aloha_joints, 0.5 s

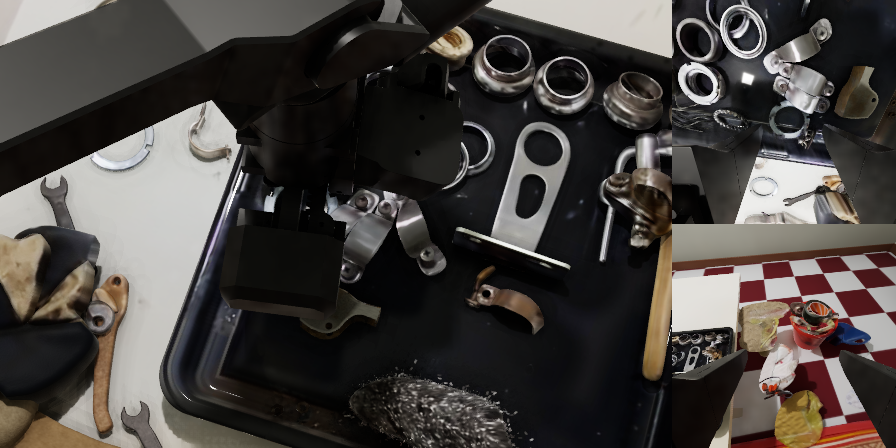R joints 1 69 74 -43 0 0, 354 -306 274, 78 1 -62, 2 -100 0, 85. L joints -26 123 100 -68 0 46, 370 131 39, -1 1 -100, -95 -32 1, 56. Camera 151 1 749, 28 14 -95, 44 -90 0
[-0.455, 2.149, 1.753, -1.184, 0.002, 0.796, 0.65, 0.010, 1.210, 1.292, -0.753, -0.006, -0.004, 0.99]

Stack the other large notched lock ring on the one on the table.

[-0.449, 2.167, 1.686, -1.097, -0.003, 0.799, 0.66, 0.010, 1.210, 1.292, -0.753, -0.006, -0.004, 0.99]
